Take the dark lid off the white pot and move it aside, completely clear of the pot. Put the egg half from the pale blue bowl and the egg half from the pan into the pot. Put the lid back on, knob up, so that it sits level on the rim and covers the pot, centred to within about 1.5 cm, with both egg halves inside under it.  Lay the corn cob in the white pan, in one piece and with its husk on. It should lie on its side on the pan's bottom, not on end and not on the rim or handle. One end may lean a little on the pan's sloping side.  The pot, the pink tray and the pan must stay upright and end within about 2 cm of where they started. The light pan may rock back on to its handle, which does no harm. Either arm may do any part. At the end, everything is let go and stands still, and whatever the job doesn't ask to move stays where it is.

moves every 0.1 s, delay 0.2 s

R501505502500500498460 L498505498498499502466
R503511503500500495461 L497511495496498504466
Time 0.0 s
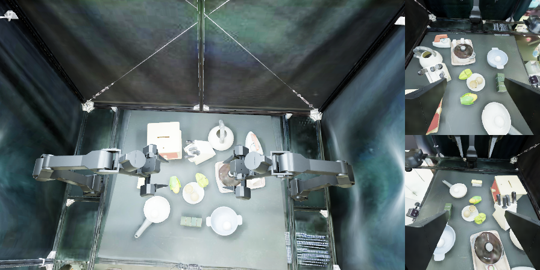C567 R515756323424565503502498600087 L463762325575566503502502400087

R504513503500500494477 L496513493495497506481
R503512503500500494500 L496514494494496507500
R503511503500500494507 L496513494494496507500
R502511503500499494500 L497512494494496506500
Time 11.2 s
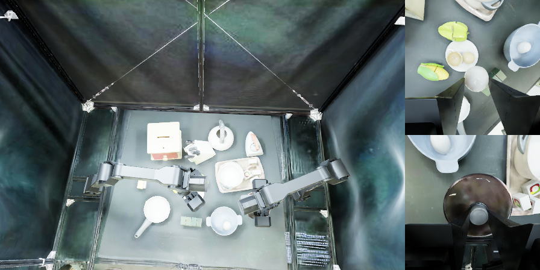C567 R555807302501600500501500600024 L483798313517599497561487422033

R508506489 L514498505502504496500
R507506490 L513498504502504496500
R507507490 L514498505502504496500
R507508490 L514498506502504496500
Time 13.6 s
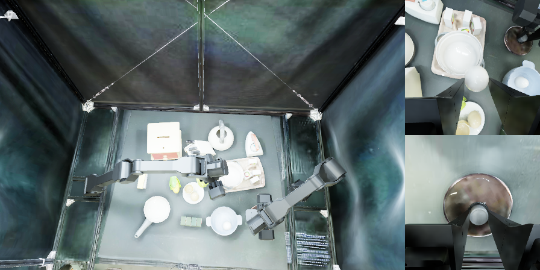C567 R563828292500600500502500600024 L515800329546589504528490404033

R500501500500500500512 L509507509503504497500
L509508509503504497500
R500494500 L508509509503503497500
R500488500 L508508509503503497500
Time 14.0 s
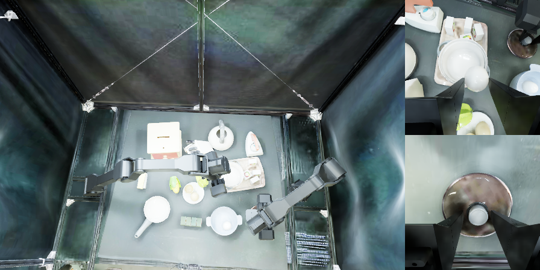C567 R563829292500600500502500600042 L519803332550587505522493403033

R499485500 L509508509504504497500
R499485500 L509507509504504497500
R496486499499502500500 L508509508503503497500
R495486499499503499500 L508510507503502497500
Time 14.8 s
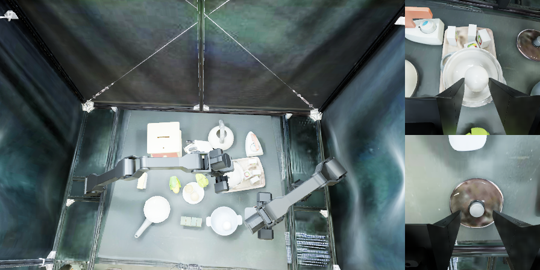C567 R560820291501600499506501600052 L525810338557582507513499401033

R492496499499505499500 L506513501
R497499500 L506514501
L507514501
L507513501
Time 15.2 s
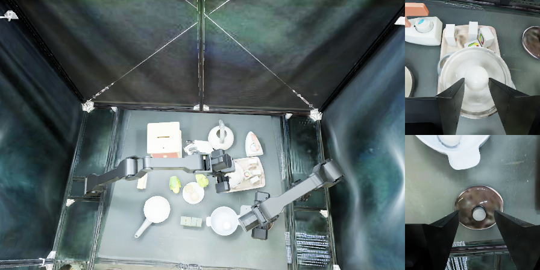C567 R556817291503600497516502599053 L527815339558581507512500401033

L506512501
L505511501
L505510501
L505508501
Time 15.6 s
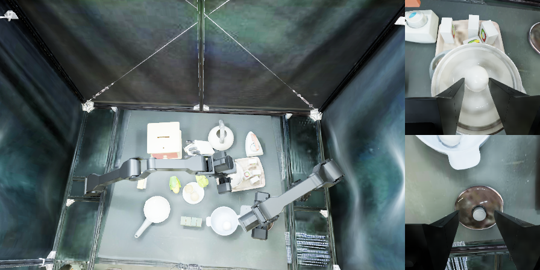C567 R556817291503600497516502599053 L530821339558581507512500401033

L503505501
hold
L500500499500501500514
L499500500500501500514
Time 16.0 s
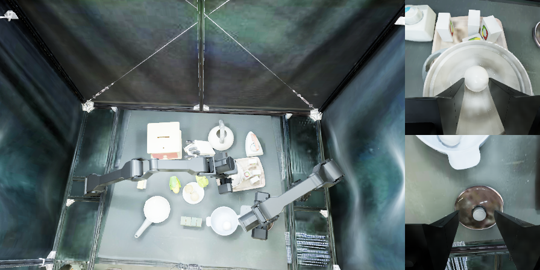C567 R556818291503600497516502599053 L531824339558581507512500401033

L500500500500500500508
hold
hold
hold
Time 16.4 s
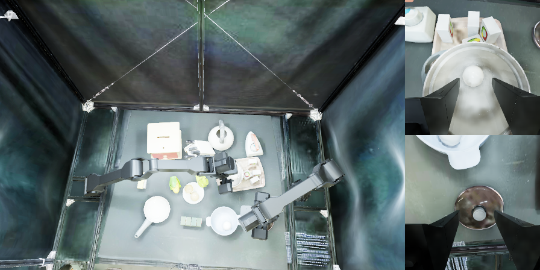C567 R556818291503600497516502599053 L531824339558581507511500401048

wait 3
L497494500501501500500
L494489499
L493486499501501499500
L493486499502502499500
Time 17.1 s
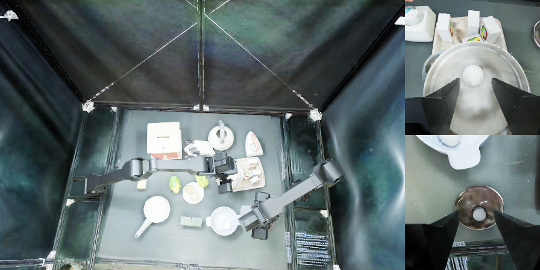C567 R556818291503600497516502599053 L530823339558581507511501401047

L493488499
L494489500501502500500
L492490499504505502500
L489491499506508504500
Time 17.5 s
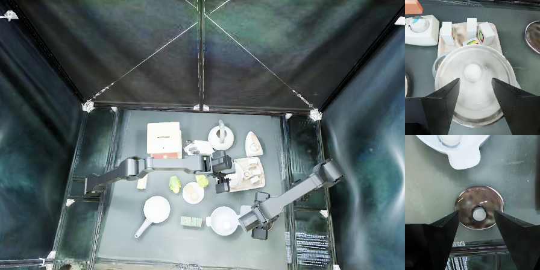C567 R556818291503600497516502599053 L528817339559581507508503400047

L487493498508512506513
L487493498509513507513
L486495498510515507507
L486496498510515507500
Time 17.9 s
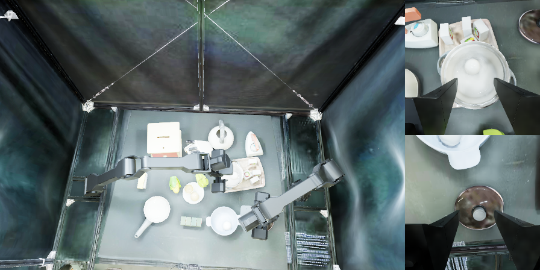C567 R556818291503600497516502599053 L524814339555584506496510401058

L485499497509515508500
L485499498509516508500
L485498498509517508500
L486498498508517508500
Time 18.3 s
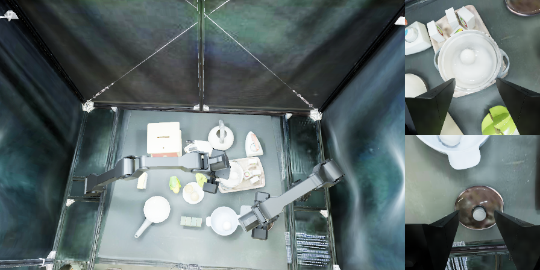C567 R556818291503600497516502599053 L518813337546588505472520406061

L486498497508516507500
L485499498507516507500
R497499499500502499500 L485500498507517508500
R492497498499505499500 L485498497507518508500
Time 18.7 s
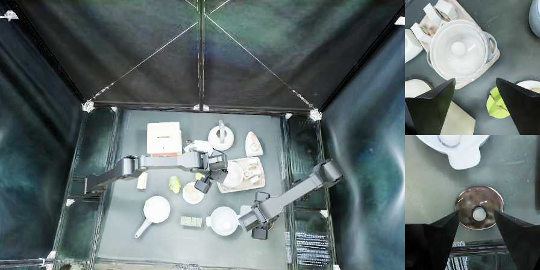C567 R556818291503600497516502599053 L512812336538592504449525418061

R489496498499506499500 L485499498506517508500
R489497499499507498500 L485501498505517507500
R490497499499506498500 L485500498505518507500
R490497499499506498500 L485501498505518508500
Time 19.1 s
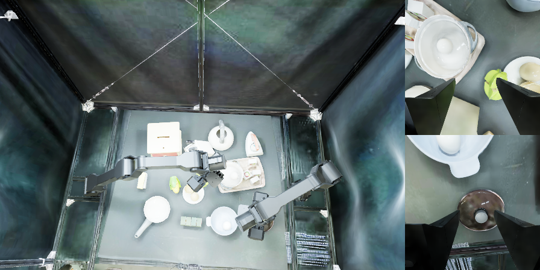C567 R553816290504600497522503598053 L506811336528596503428523435061

R490497498499506499500 L486499497504517507500
R489498498499507499500 L485501497504516507500
R490499499499507498500 L485502498502512506500
R489499499499506498500 L485501498501508505500
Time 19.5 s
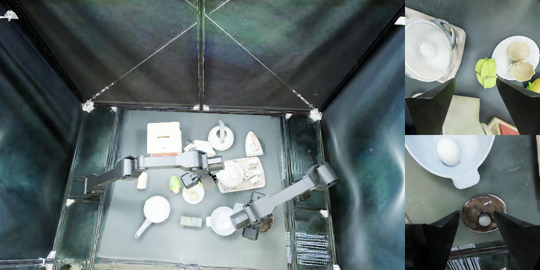C567 R549815290505600495530503595053 L500811335519598502412518455061

R489499499499506498500 L485501498500505504500
R489499498499506498500 L485501497501505504500
R490499498499507498500 L485502497501506504500
R490500499499506498500 L486502498501505503500
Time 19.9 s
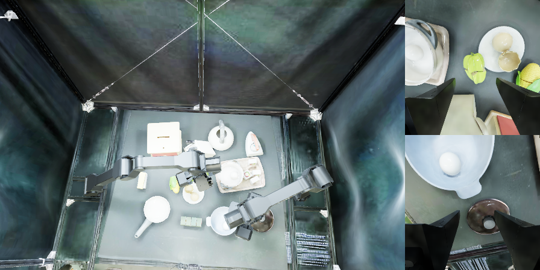C567 R545815289507600493539504592053 L494811334512599502407512465061

R489500499499506499500 L486502498500503502500
R489500498499506498500 L485503498500501502500
R489500498499506498500 L486502498
R489500498499507498500 L486502498500500502500
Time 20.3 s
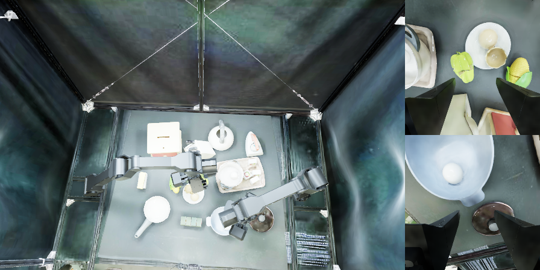C567 R541815289509599491546504589053 L488812333509600501405508471061

R490500499500507498500 L486502497
R489500499500506498500 L486501498500500502500
R490501499499506498500 L486503498
R490501498499506498500 L486503498500500502500
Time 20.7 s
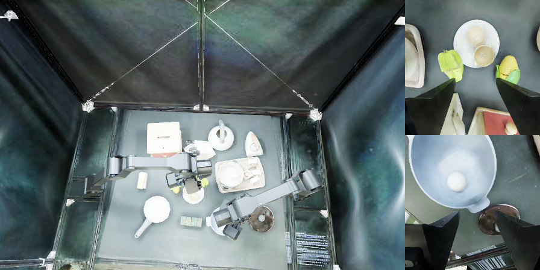C567 R536815288510599490554503584053 L482813332506600501404506471061

R489501498499507498500 L485503498
R489501499500506498500 L486503498
R491501499500506498500 L487503498500500501500
R492501498499505499500 L489502498
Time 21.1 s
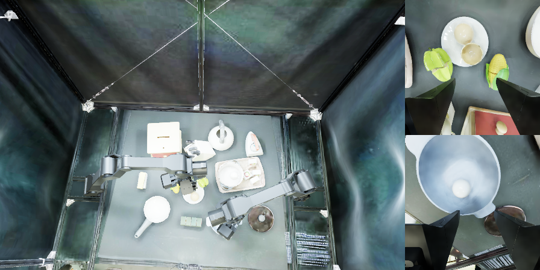C567 R532816287512599488561502579053 L476814331504600501404504471061

R493501499499504499500 L491501499500500501500
R493501499500503499500 L492502499
R494501499 L493502498500500502500
R494501499500502499500 L492502499
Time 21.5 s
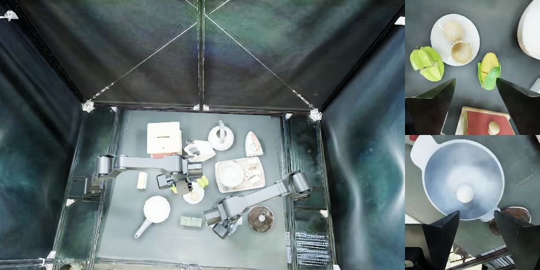C567 R529816287513598487566502575053 L472814330503600501404503471061

R495501499 L493501499
R495501499500502499500 L494502499
R496500500 L495501499
R496500500 L495501499
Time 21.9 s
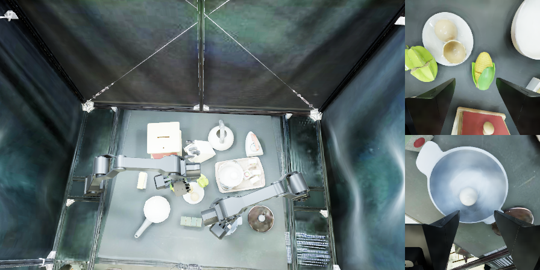C567 R527816286514598487568501573053 L469815330501600500404501471061

R497501500500501500500 L495501500500500501500
R497501499 L496500500
R497501499500502500500 L496501499
R496500500 L496501499
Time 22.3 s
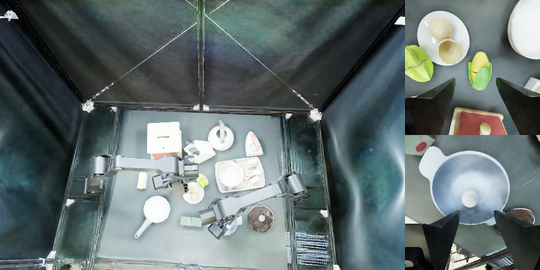C567 R526817286514598486569500572053 L467815329501600500404501471061

R496500499 L495501500
R496501499499501499500 L495500499500500501500
R497501500 L496500499
R498500500 L496500500
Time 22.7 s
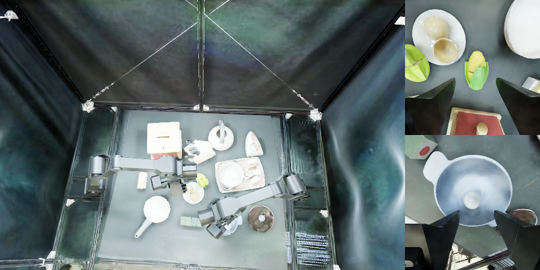C567 R524817286514598486570500571053 L466816329500600500404500471061

R497500499500501500500 L496501499
R497501499 L496501499
hold
hold
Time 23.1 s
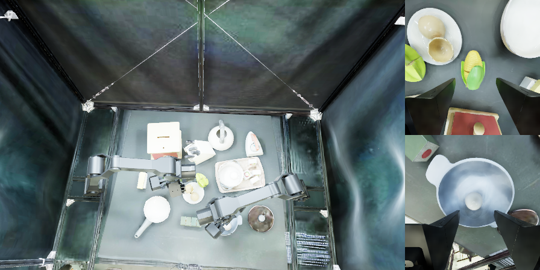C567 R523817286514598485571500570053 L464816329500600500404500471061

hold
hold
R500506498 L501505501500501501500
R501512497 L503511502
R501515496501500499500 L504515502501502501500
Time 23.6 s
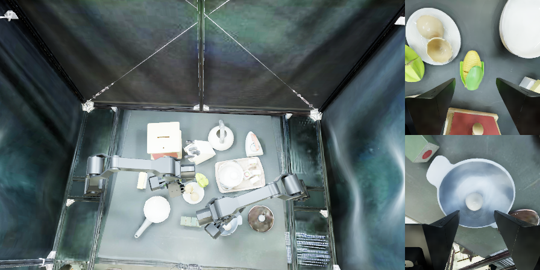C567 R523817286514598485571500570053 L464816329499600500404500471061

R501514496 L504514502
R502514497 L502513501
R502514498 L502513500500501500500
R502515498 L501514500
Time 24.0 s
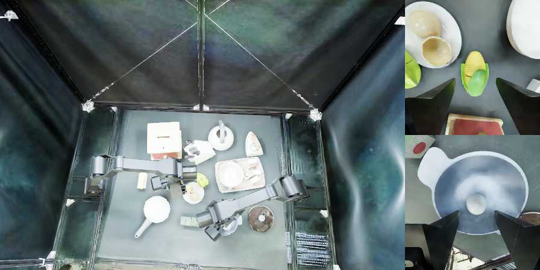C567 R523823284515598486571500570053 L465821329499600501404499473061

R501514498 L501514500
R501512498 L501512500
R502509498 L501510500
R501505499 L501505500
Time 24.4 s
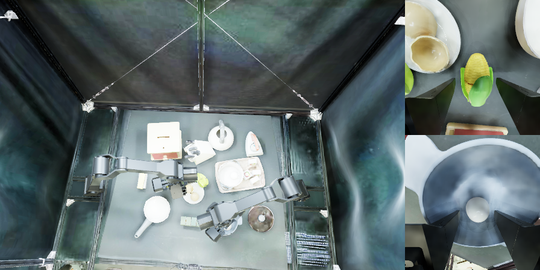C567 R524828283515598486571499570053 L465827329498600501404499473061

R501503501
R500501501500500500478 L500500500500501500473
R501500500501500500478 L500499500500501500473
R500500500500500500491 L500500500500500500487
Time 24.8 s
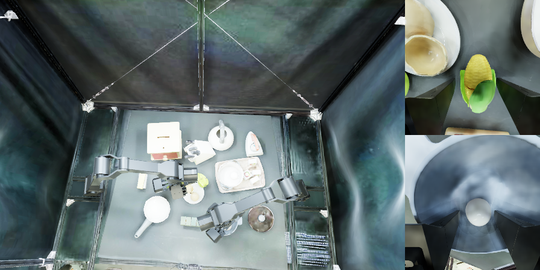C567 R524830283515598486571499570047 L465829329498600501404499474054

hold
hold
hold
R499478502500500500506 L499483500500500500506
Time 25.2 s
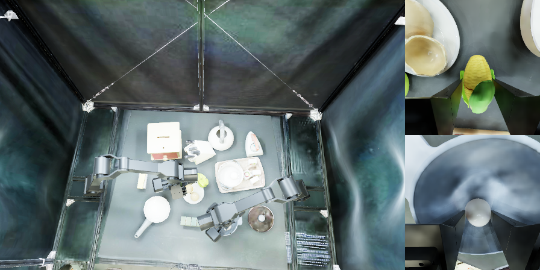C567 R524830283515598486572499570036 L465829329498600501403499474039

R497456504 L499467500
R499445510 L498460497
R502447515 L494464494
R504457529 L486467480
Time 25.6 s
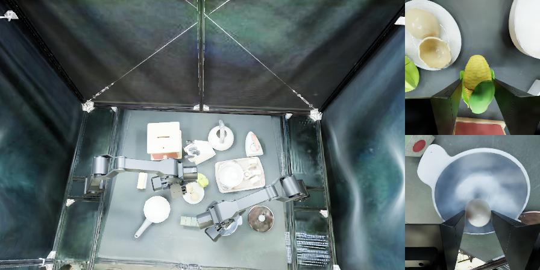C567 R524819284515598486572499570036 L465821329498600501403498474039

R505465540 L478468468
R503482527 L485481477
R501494509 L495494493
hold
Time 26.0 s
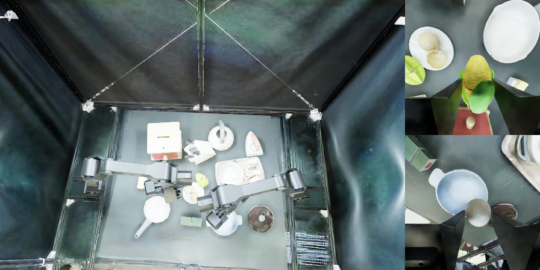C567 R525803296515598485572499570036 L460808321498600501403499474039

hold
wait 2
R499501506501498501500 L497501495
R500502512502497502500 L494503490
R501503514502496503500 L491504488
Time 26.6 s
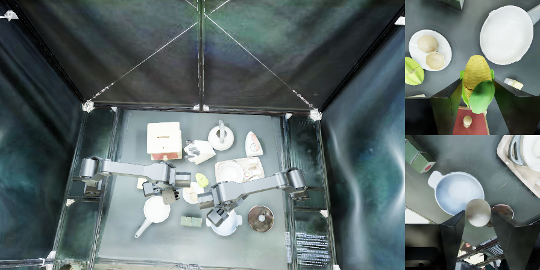C567 R525802297515598486571500570036 L459807320498600501403499474039

R500504515501495503500 L492503488
R500503514501495503500 L491503488
R501503513501495503500 L492503489499500500500
R501502513501495503500 L492503489
